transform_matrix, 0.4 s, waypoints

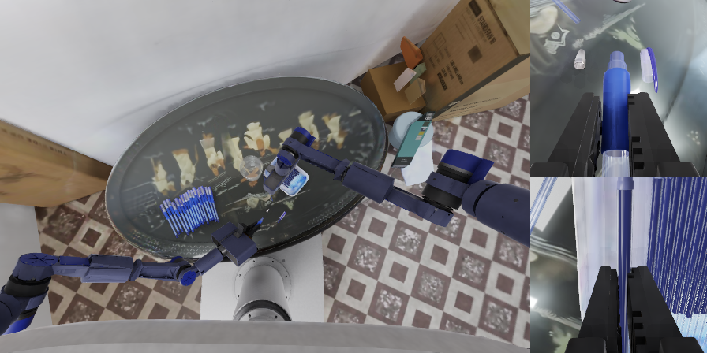R 407 -53 52, 0 1 -100, 80 -60 0, 3. L 227 30 57, 56 -70 -44, -51 -71 49, 9. Base. Head 0 76. Camera 216 0 932, 22 0 -97, 2 -100 0
right matrix: 0.602 0.798 -0.001 0.407 0.798 -0.602 0.006 -0.053 0.004 -0.004 -1.000 0.052; gripper: 0.003
left matrix: 0.659 -0.506 0.557 0.227 0.050 -0.709 -0.703 0.030 0.750 0.492 -0.442 0.057; gripper: 0.009
base: 0.000 0.000 0.000
head: 0.000 1.324

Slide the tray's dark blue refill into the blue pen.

right matrix: 0.727 0.687 0.000 0.399 0.687 -0.727 0.004 -0.055 0.003 -0.003 -1.000 0.060; gripper: 0.000
left matrix: 0.659 -0.505 0.557 0.227 0.051 -0.710 -0.703 0.031 0.750 0.492 -0.442 0.057; gripper: 0.000
